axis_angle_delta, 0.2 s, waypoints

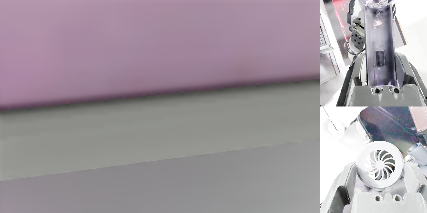R 261 125 158, 40 85 34, 81 -17 -55, 61. L 169 147 128, 56 -76 32, -30 18 94, 38. Camera 636 -47 394, -82 19 -54, 23 97 0

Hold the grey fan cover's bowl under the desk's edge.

right position: 0.0 0.0 0.0; rotation: 0.54 -0.83 -0.14 0.2; gripper: 2.7
left position: -0.1 -0.2 0.1; rotation: -0.82 -0.24 -0.52 0.4; gripper: 0.0
